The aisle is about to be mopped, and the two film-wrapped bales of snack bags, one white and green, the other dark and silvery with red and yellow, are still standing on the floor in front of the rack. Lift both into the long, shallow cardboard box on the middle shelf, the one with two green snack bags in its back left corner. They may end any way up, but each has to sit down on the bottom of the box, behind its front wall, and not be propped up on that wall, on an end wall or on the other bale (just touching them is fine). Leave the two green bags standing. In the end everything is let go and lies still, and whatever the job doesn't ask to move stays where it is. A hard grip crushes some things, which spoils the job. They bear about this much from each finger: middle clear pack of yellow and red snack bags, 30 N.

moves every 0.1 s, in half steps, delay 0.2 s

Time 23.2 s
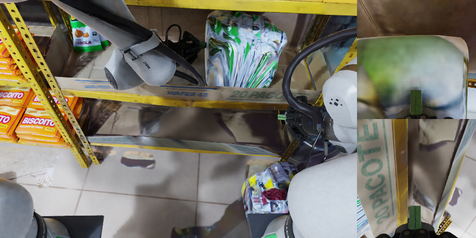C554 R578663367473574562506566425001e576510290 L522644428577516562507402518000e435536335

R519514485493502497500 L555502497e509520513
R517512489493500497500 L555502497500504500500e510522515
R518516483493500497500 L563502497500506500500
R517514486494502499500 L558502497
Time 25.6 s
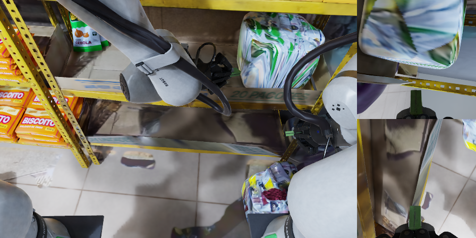C554 R586674359474585546513550415001e576513304 L544640390586528543520404521000e438526322

R508500502 L491498479
R507500500 L492500484500502500500
R507500500 L493498486
R507500500 L491498487499502503500
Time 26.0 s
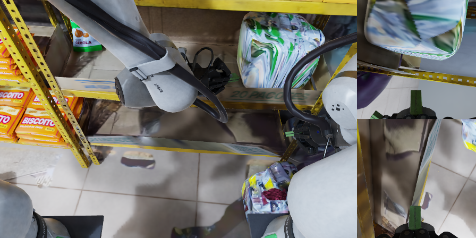C554 R586675359474585546513550414001e576513305 L542640385586529542521405521000e438524319

R507500500 L492498484
R504500499 L493498486
L494498492
L496500498
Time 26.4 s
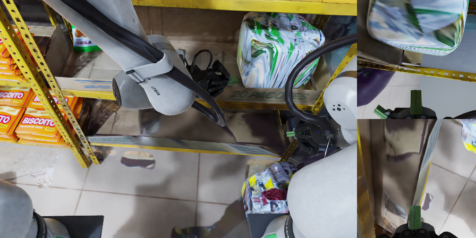C554 R587675359475585546512550414001e576513305 L541640383587529540522405521000e437523318

hold
hold
R507506500500496500500 L497508478498502501500
R513510501 L497520456497504502500
R524516503500492500500 L497528437494506502500
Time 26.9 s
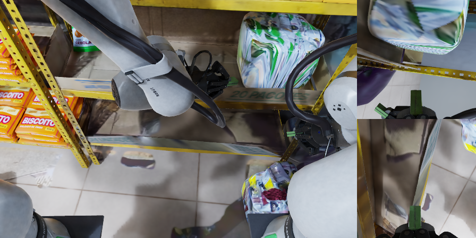C554 R587675359475585547512550414001e576513305 L541640382587530540523405522000e437523317

R528520503500490500500 L495528438494506502500
R528520503501490502500 L495530438494506502500
R541530497502486503500 L484534446494504502500
R553536496501480504500 L472536454494500502500
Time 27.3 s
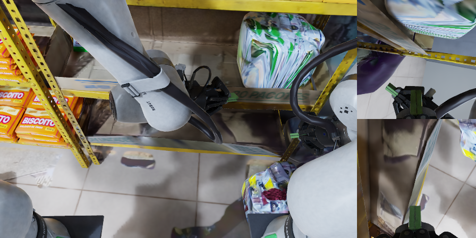C554 R592678359473585545517551415001e578516311 L540646369588533535525406525000e438522317

R560540494501480504500 L466536463497500502500
R557536496501480504500 L470536469497500502500
R554534491502478506500 L472538475494500502500
R558534490502478506500 L473540477494500502500
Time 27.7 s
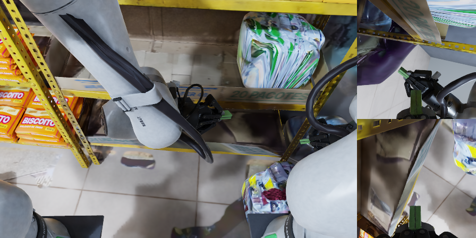C554 R602686358465584542527552419001e584523322 L535653360588536532527408529000e438523318

R562538488504478507500 L473540477494502502500
R557536489504478507500 L474540479495502503500
R554534488503478508500 L475540480495500503500
R557536489504478507500 L475540480495500503500
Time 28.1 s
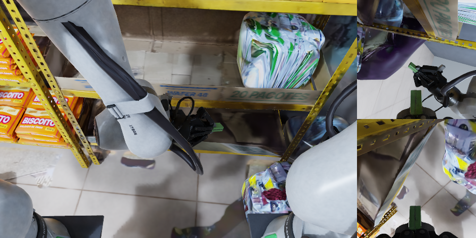C554 R614693356456581538537555425001e593533331 L530661355587539530528410533000e438526321

R556538487504478507500 L477542479495500503500
R556540487504480507500 L477540484495500503500
R553542489504480507500e560562511 L479538483495500503500
R551546493506480506500e560564504 L476538482496500505500
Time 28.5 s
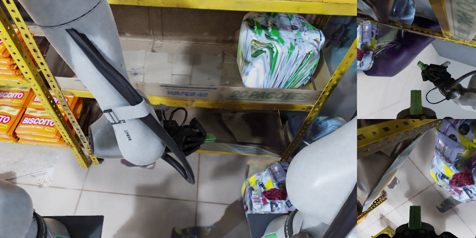C554 R625701353446578533546560434001e603545338 L525670351586542528531412537000e438529326

R548548492506480506500 L477536484496500505500
R546552494508484504500 L478534486496502505500
R540556500507484503500 L481532489496502505500
R537558502506486501500 L481530489
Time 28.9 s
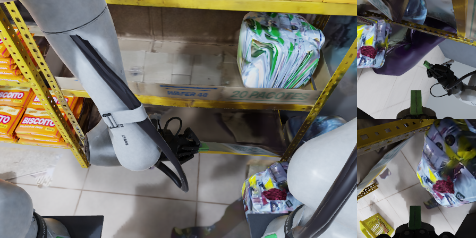C554 R635711351439574529552564444001e614558339 L521677347585546527534415541000e439533331

R533560502504488499500 L484526491498500504500
R528562503506490498500 L486524490498502504500
R524558503505490497500 L487520494
R515538504502494499500 L492514496
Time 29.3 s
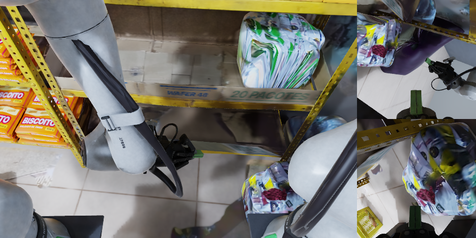C554 R641721350437573527556567451001e620571340 L518683345584549525536417542000e439536334

R512528507501496497500 L493510497499500503500
R508526504 L495506496
R508534502501496497500 L493508497
R507528503 L496506498
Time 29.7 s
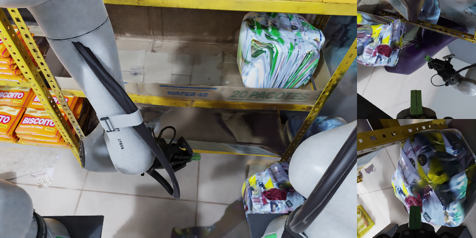C554 R644731351436573525559567456001e624580339 L516686344583550524537418543000e439538335

R509518506 L496506498
R506514506501500497500e509506492 L497504499
R505516504 L496504498499500503500
R506516501501498497500 L498506497
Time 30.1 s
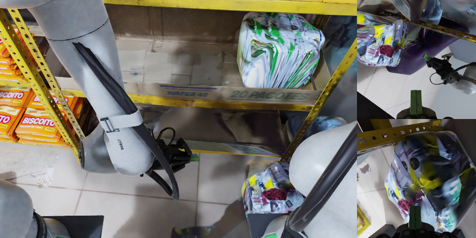C554 R645736351437573525561567457001e625585339 L515687344583551524538418543000e439539336

R508514502 L498506497
R505512504 L497504499
R504506502 L498504501
R504502502
